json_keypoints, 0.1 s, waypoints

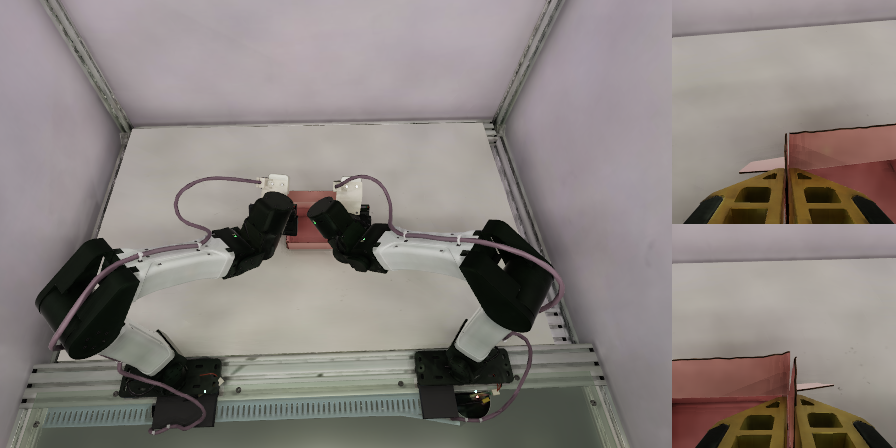R 341 -73 151, 89 -5 -45, -5 -100 2, 0. L 348 75 152, 87 -14 -47, -16 -99 0, 0. Camera -179 -23 900, 53 -3 -85, -4 -100 1
{"right": {"points": [233.9, -66.8, 205.8, 341.2, -63.4, 151.2, 340.1, -83.4, 151.5]}, "left": {"points": [243.7, 91.4, 209.1, 346.5, 64.8, 152.4, 349.6, 84.6, 152.3]}}

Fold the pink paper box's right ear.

{"right": {"points": [239.9, -61.3, 211.8, 348.5, -61.0, 159.8, 346.8, -80.9, 159.9]}, "left": {"points": [251.8, 88.5, 214.4, 358.7, 69.0, 162.5, 360.5, 88.9, 162.6]}}
